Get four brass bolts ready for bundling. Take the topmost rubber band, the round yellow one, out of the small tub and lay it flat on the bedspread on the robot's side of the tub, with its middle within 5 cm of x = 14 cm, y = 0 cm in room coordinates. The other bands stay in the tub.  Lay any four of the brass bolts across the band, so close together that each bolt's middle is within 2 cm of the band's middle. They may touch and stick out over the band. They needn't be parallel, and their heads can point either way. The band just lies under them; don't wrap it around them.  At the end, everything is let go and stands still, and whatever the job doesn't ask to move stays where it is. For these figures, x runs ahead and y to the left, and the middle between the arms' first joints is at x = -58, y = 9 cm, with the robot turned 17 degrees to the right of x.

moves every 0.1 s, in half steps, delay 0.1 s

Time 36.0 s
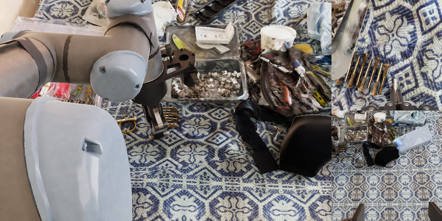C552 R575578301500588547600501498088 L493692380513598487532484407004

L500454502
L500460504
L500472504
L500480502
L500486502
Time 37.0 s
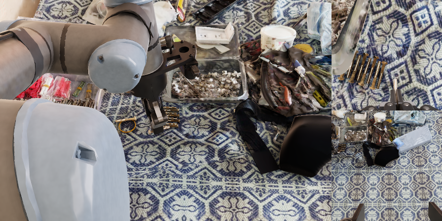C552 R575578301500588547600501498088 L493687380513598487532483407004

hold
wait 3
L480508507506508502497
L435516522518524507497
L390524533529542514497
L378524534531546516497
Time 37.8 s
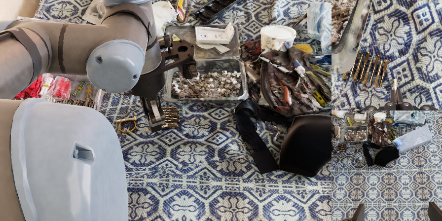C552 R575578301500588547600501498088 L491687381512599490529487405004

L401518526525536515497
L433510516517524511497
L462506508508512505497
L480504503504506504497
L490502501
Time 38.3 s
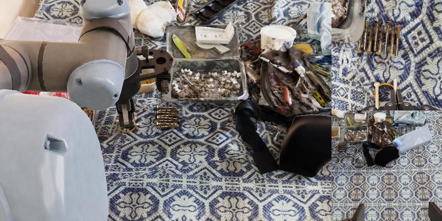C552 R575578301500588547600501498088 L478689385505600500513499401004

L496502500
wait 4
L500502500
L500504500
L500506500
L500508500
L500510500
L498512500
L498512500
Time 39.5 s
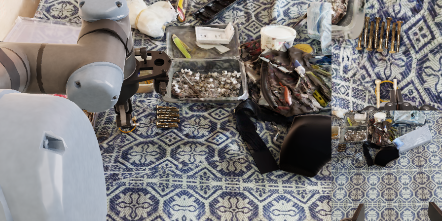C552 R575578301500588547600501498088 L477690385504600501512500401004

L500512500
L500512500
L500512500
L500512500
L500512500
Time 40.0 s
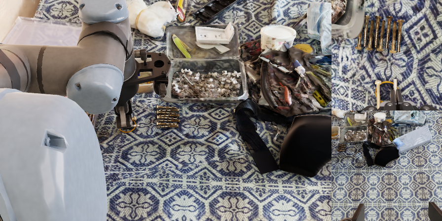C552 R575578301500588547600501498088 L477691385504600501512500401004

L500512498
L500510498
L500508498
L500506498
L500504500
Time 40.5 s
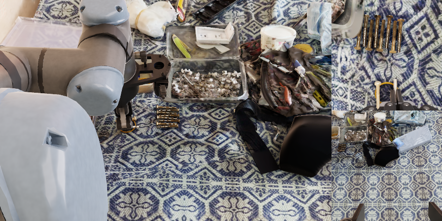C552 R575578301500588547600501498088 L477692385504600501512500401004

hold
hold
L500502500500500500514
L500500500500500500508
L500498500500500500508
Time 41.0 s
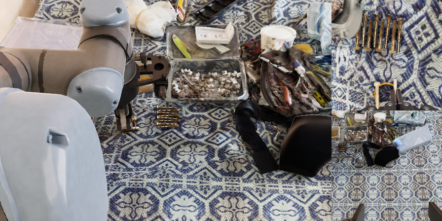C552 R575578301500588547600501498088 L477693385504600500512500401004

L500498500500500500508
L500486500
L500474500
L500462500
L500456502
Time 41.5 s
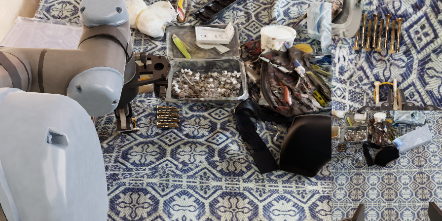C552 R575578301500588547600501498088 L477693385504600500512500401012

L500464502
L500474502
L500484502
L500490502
L500494500
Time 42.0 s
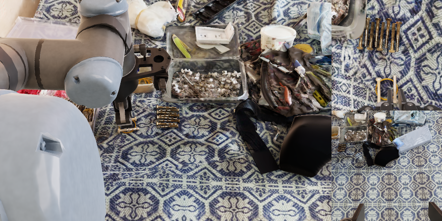C552 R575578301500588547600501498088 L477688385504600500512500401012

hold
hold
hold
hold
hold
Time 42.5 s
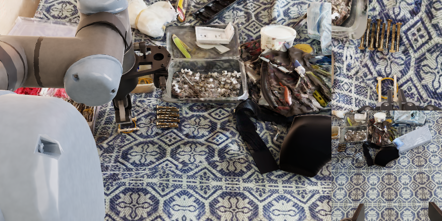C552 R575578301500588547600501498088 L477687385504600500512500401012

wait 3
L502502500
L504502502500494500500
L508502502498486500500
L512502501498476500500
L518502503496466500500
L522500503494456500500
L526502502492446500500
L530502502492438500500
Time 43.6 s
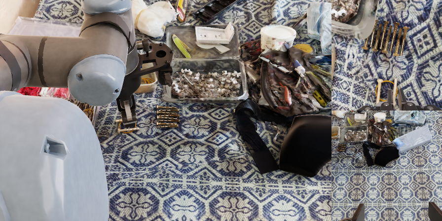C552 R575578301500588547600501498088 L478687386504600500525499403012

L534502502492430500500
L536502502490426501500
L538502502490420501500
L540502502490416503500
L542502499490414505500
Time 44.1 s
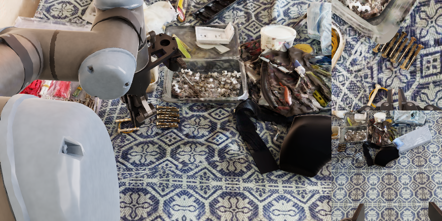C552 R575578301500588547600501498088 L483688386504600497558495419012

L544502499488412505500
L544500499488412505500
L542500499488412507500
L542500497488414507500
L540502498490418507500
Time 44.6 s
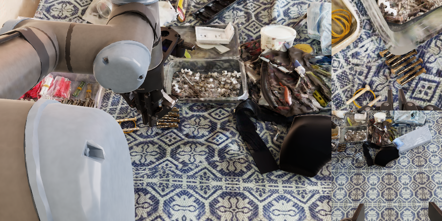C552 R575578301500588547600501498088 L489688386504600493588493454012

L540502498490422507500
L536502498490428507500
L534500496492434506500
L530500496492442506500
L526500496494450506500
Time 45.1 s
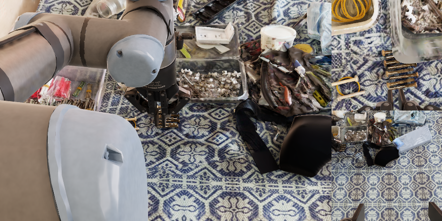C552 R575578301500588547600501498088 L495688385504599490600495492012

L520500497494460506500
L516500499496472504500
L510500499498482502500
L506500500498490502500
hold
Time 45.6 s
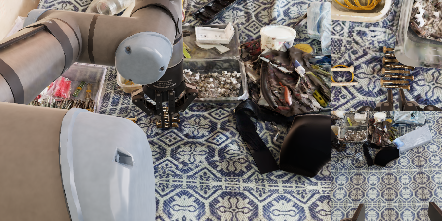C552 R575578301500588547600501498088 L498688385504599488599497512012

hold
hold
hold
hold
hold
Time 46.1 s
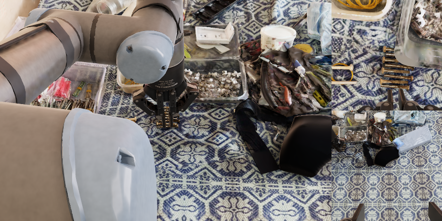C552 R575578301500588547600501498088 L498688385504599488599498514012

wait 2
L500504500500500500540
L500508498500500500540
L500510498500500500540
L500512498502498500540
L500510498500498500538
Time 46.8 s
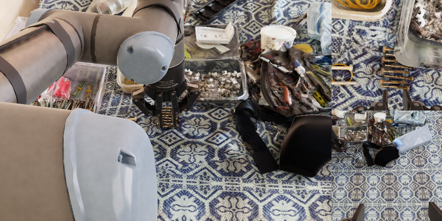C552 R575578301500588547600501498088 L498688385504599488599498514032

L500510498500498500523
L500510498500498500510
L500510498500498500510
L500510498
L500510498
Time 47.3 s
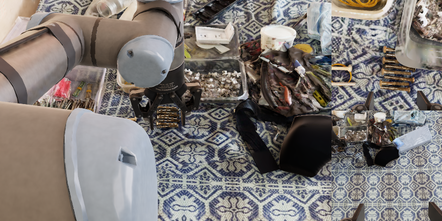C552 R575578301500588547600501498088 L498690385504599488599498514062

L500510498
L500510498
L500510498
L500510498
L500510498
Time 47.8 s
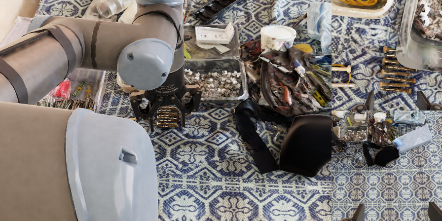C552 R575578301500588547600501498088 L498691385504599488599498515062

L502510498
L502510498
L502510498
L500508498
L500506498
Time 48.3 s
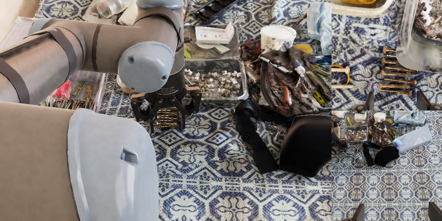C552 R575578301500588547600501498088 L498692385504599488599498515062

L500504498
hold
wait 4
L500500500500500500460
L500500500500500500460
L500500500500500500460
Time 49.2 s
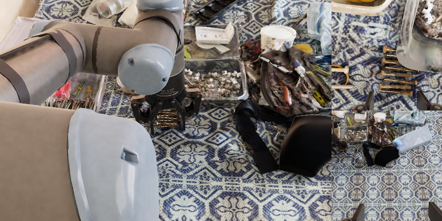C552 R575578301500588547600501498088 L498693384504599488599498515062

hold
L500500500500500500460
L500500500500500500460
L500488500500500500460
L500476500500500500460
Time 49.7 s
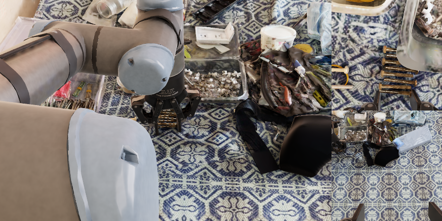C552 R575578301500588547600501498088 L498693384504599488599498515044

L500464500
L500456502
L500462504
L500472504
L500482502
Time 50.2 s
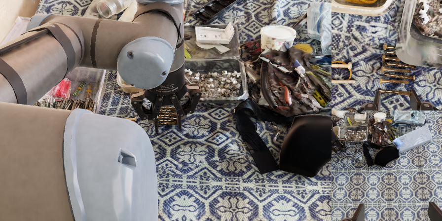C552 R575578301500588547600501498088 L498689384504599488599498515044

L500488502
L500492502
L500496502
hold
hold
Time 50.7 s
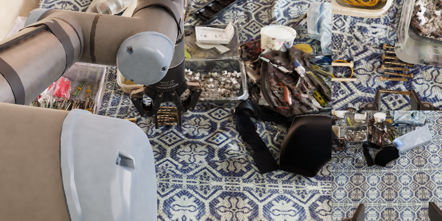C552 R575578301500588547600501498088 L498687384504599488599498515044

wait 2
L472504504504500500490
L412510509514496499490
L352514507522492499490
L338512504526490500490
L368510500520492501490
L412506497514494501490
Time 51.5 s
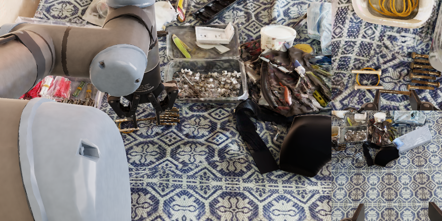C552 R575578301500588547600501498088 L485689386504600496598496517044

L452504497508498502490
L476502497
L488502499
L494500498
hold
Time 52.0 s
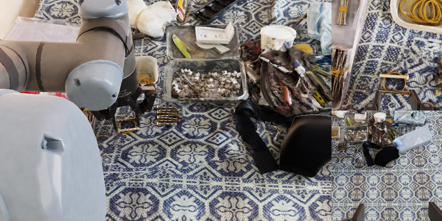C552 R575578301500588547600501498088 L477689385504600501598496518044

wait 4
L502502500
L502506500498498498490
L500508500
L500508500
L498512500500496500490
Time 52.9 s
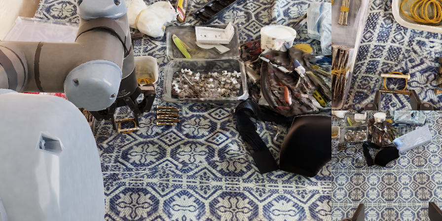C552 R575578301500588547600501498088 L476689385504600501598496519044

L498512500
L498510500
L498512500
L500512498
L500512498
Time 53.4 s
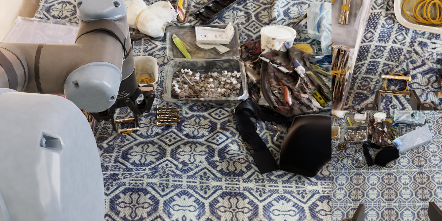C552 R575578301500588547600501498088 L476690386504600501598496520044

L500512498
L500514498
L500514500
L500512500
L500510500
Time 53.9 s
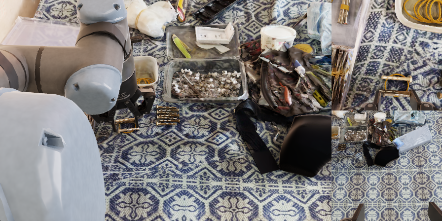C552 R575578301500588547600501498088 L476691385504600501598496520044

L500508500
L500506500
L500504500
hold
hold
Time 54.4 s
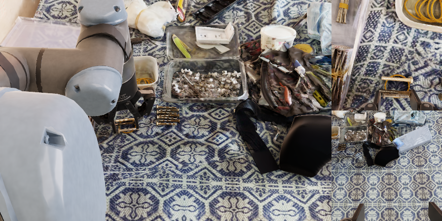C552 R575578301500588547600501498088 L476692385504600501598496520044

hold
L500500500500500500514
L500500500500500500510
L500500500500500500510
L500498500500500500510
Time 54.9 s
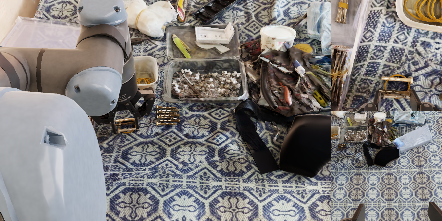C552 R575578301500588547600501498088 L476692385504600501598496520044

L500486500500500500509
L500474500
L500464500
L500456500
L500464500
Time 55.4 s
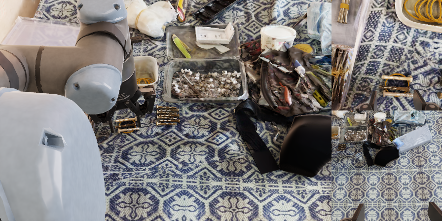C552 R575578301500588547600501498088 L476691385504600500598496520054

L500474500
L500484500
L500490500
L500494500
hold
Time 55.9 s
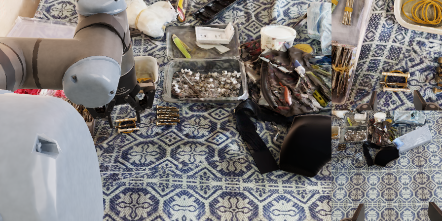C552 R575578301500588547600501498088 L476687385504600501598496520054

hold
hold
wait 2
L545508507496514500500
L629518512488538501500
L671524510484550501500
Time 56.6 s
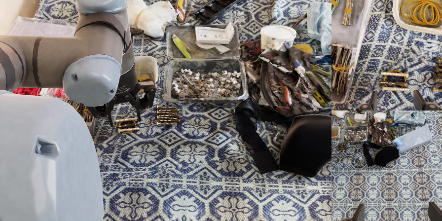C552 R575578301500588547600501498088 L477686386504600500598496519054

L651522505486544501500
L608516501490530501500
L562512498494518500500
L532508498496508500500
L514506499
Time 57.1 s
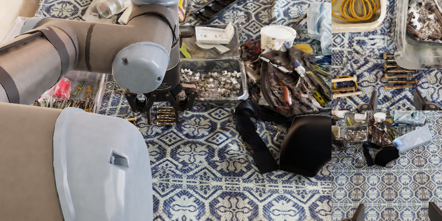C552 R575578301500588547600501498088 L496689387503600494600497500054

L506504498
L502504498
hold
hold
hold
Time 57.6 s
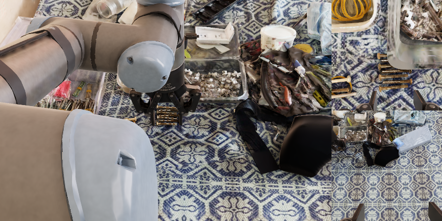C552 R575578301500588547600501498088 L498689387503600493600497499054

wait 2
L498502500500500500508
L498506500500502500508
L498508500500502500508
L500510500500502500508
L500510498
L500510498
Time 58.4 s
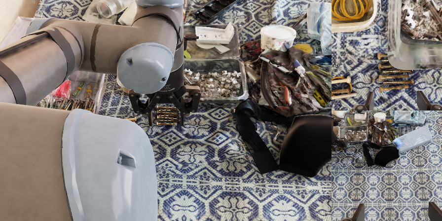C552 R575578301500588547600501498088 L497690386503600493600497498062

L500508498
L500508498
L500508500
L500510500
L500510500
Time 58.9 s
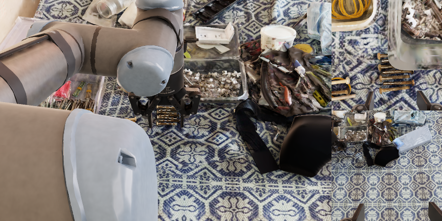C552 R575578301500588547600501498088 L497691386503600493600497498062

L500510500
L500510500
L500510500
L500510498
L500508498
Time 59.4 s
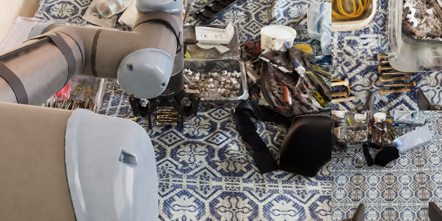C552 R575578301500588547600501498088 L497693386503600493600497498062

L500506500
hold
hold
hold
hold
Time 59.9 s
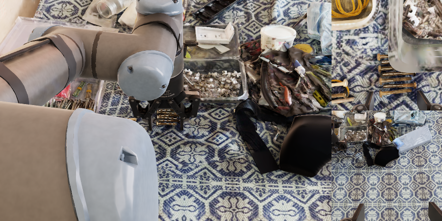C552 R575578301500588547600501498088 L497694386503600493600497498062

hold
hold
L500498500500500500460
L500498500500500500460
L500498498500500500460
hold
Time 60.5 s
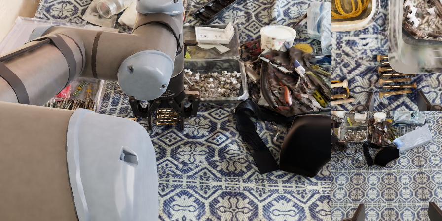C552 R575578301500588547600501498088 L497694386503600493600497498056

L500498498500500500460
L502500498500500500460
L502488498500500500460
L502476498500500500460
L502464498
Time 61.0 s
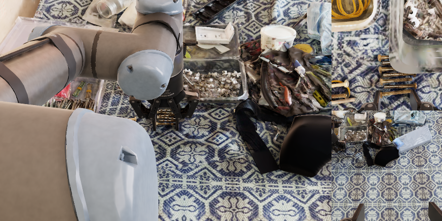C552 R575578301500588547600501498088 L497693386503600493600497498044

L502458500
L502466502
L502476502
L502484502
L502490502
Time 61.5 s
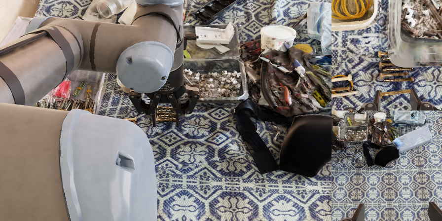C552 R575578301500588547600501498088 L497689386503600493600497498044

L500494502
hold
hold
hold
hold
